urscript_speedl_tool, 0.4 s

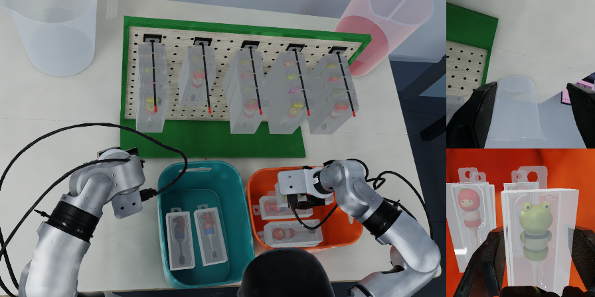R 358 852 299, -20 98 8, -11 -10 99, 49. L -40 764 298, -21 88 42, -91 -1 -42, 61. Camera 978, 21 89 41, 97 -23 0

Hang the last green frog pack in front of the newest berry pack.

speedl(in_tool([0.116, 0.042, -0.148, -0.66, 0.54, -0.14]), a=5) # right
rq_move(227) # right
speedl(in_tool([0.000, 0.000, 0.000, 0.00, 0.00, 0.00]), a=5) # left
rq_move(68) # left
